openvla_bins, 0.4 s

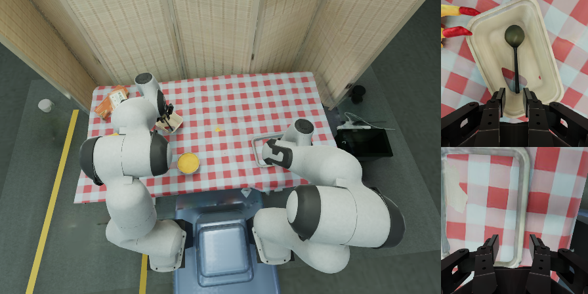R 298 46 1103, -1 37 93, 24 90 -36, 40. L -294 -149 1178, 2 37 93, 84 -51 18, 24. Camera 1141, 0 -38 -93

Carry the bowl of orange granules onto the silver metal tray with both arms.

87 114 130 135 108 99 121 136 161 115 131 154 151 90
